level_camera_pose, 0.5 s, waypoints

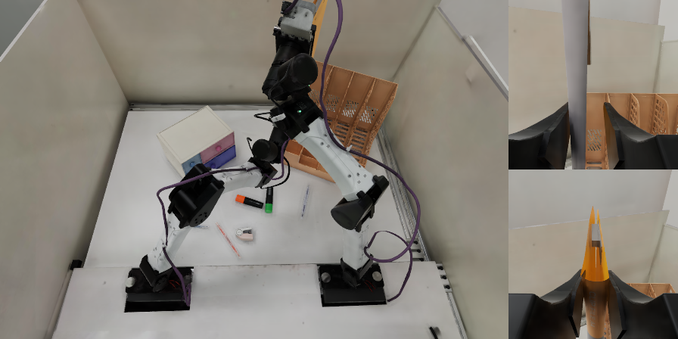R 122 379 614, 37 -31 88, 92 1 -38, 20. L 133 612 624, 33 -58 74, 91 -1 -41, 35. Camera 969, 1 85 52, 100 -1 0
R530595403537469588592501462020 L533653406533442574591499459035

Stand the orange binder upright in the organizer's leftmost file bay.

R535599412540466585591504459000 L526668400540454579591510460036
